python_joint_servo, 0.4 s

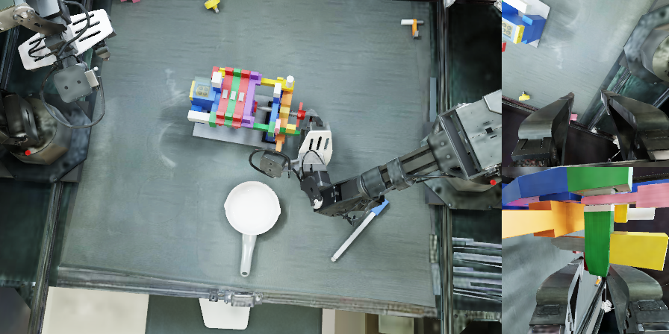R joints 21 22 30 -67 80 58, 64 -114 93, 91 16 -38, 39 -2 92, 20. L joints 22 -36 26 0 91 86, 84 291 262, 5 -11 -99, -43 89 -12, 31. Camera -272 -11 1031, 23 1 -97, 7 -100 0
right.servo_j([0.375, 0.378, 0.525, -1.162, 1.392, 1.015])
right.gripper.move(0.020)
left.servo_j([0.379, -0.622, 0.460, 0.007, 1.596, 1.495])
left.gripper.move(0.031)

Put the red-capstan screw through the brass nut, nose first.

right.servo_j([0.296, 0.235, 0.542, -1.035, 1.199, 0.900])
right.gripper.move(0.000)
